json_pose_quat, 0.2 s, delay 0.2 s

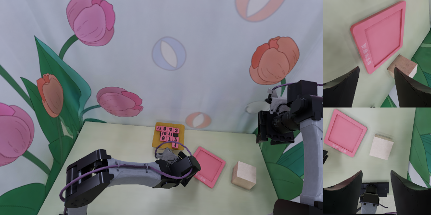R 272 -360 304, 44 0 -90, -4 -100 -1, 49. L 239 -128 80, 63 -35 -70, 51 -49 71, 59. Camera -103 -6 815, 70 5 -71, 8 -100 1
{"right": {"position": [0.272, -0.360, 0.304], "rotation": [0.003, -0.975, 0.019, -0.224], "gripper": 0.049}, "left": {"position": [0.239, -0.128, 0.080], "rotation": [0.316, 0.833, 0.393, 0.228], "gripper": 0.059}}

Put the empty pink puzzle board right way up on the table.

{"right": {"rotation": [0.003, -0.974, 0.019, -0.224], "gripper": 0.050}, "left": {"position": [0.232, -0.131, 0.089], "rotation": [0.325, 0.833, 0.384, 0.229], "gripper": 0.060}}
